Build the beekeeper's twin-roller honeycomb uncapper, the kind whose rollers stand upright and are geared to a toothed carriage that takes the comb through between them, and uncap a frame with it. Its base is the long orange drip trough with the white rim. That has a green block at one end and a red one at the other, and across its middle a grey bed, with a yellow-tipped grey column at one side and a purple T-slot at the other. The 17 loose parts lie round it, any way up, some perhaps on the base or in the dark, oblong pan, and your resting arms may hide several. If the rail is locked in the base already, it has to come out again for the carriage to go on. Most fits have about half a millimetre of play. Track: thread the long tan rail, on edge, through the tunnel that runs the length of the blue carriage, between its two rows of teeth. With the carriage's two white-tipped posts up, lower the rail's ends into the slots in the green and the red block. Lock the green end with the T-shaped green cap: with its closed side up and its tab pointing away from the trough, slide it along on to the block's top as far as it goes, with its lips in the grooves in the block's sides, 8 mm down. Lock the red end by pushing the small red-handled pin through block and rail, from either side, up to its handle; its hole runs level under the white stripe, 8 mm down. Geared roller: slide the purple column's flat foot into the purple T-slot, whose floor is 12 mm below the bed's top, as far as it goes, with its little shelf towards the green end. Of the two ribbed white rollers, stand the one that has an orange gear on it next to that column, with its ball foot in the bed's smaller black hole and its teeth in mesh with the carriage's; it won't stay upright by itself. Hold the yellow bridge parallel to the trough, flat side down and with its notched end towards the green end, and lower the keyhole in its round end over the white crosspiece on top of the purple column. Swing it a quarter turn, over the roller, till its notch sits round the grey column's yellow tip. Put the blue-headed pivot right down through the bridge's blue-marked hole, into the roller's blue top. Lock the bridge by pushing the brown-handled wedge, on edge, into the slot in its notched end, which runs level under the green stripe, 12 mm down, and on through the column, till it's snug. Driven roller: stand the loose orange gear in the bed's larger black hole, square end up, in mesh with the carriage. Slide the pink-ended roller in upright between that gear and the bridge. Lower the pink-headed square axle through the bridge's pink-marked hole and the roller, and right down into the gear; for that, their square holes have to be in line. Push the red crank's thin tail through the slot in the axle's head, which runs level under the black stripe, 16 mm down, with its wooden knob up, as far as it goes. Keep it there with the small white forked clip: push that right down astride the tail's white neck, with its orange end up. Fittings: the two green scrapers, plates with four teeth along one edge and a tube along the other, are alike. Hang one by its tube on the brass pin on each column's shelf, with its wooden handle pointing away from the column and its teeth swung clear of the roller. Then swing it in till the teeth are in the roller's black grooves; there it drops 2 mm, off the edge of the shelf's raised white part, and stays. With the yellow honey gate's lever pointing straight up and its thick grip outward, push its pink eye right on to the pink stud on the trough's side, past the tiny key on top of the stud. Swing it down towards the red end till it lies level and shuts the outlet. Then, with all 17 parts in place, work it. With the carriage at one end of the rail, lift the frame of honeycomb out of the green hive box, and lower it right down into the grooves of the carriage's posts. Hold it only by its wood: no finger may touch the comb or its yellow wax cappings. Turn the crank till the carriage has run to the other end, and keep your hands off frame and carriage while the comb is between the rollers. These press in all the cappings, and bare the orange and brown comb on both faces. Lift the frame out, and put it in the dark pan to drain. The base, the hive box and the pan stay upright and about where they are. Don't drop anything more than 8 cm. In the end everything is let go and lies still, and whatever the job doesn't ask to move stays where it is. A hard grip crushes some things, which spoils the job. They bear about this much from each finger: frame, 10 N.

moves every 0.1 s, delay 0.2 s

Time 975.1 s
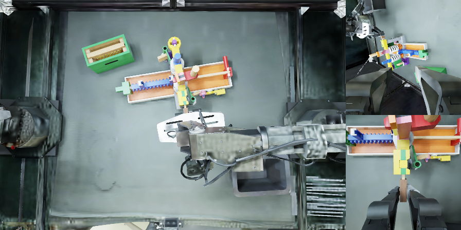C586 R505638263496596526599500514011 L419593257573568501568427494034

L508508496499500505500
L508508496499500505500
L507508496500501505500
L508507497500501504500
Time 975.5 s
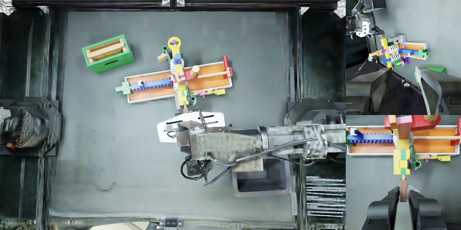C586 R505638263496596526599500514011 L419593257573568502568427495034

L508507497500501504500
L508507497499500505500
L508507497499500504500
L508507497499500504500
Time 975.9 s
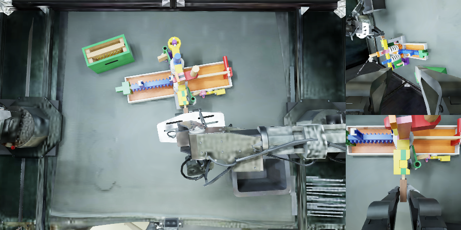C586 R505638263496596526599500514011 L419593257573568501568427494034

L508507497499500504500
L508507497500500504500
L508507497500500504500
L508507496500501504500
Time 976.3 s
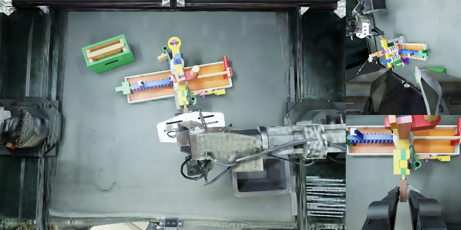C586 R505638263496596526599500514011 L419593257573568502568427495034

L507508496500501505500
L507508497499501505500
L507508497499500505500
L508507499499499504500
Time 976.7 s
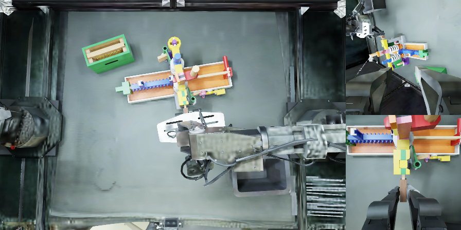C586 R505638263496596526599500514011 L419593257573568500568427493034

R500500500500500501508 L509507496499501504500
L509507497499500504500
R500500502 L508507497499500504500
R500500503 L508507497499500504500
